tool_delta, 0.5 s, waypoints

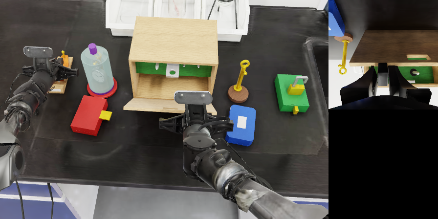R 77 668 444, 5 57 82, -100 -1 6, 15. L -341 767 714, 6 40 92, -100 0 7, 0. Camera 816, 0 82 57, 100 0 0

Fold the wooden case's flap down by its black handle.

R574498501502516501496 L500500500499500500500
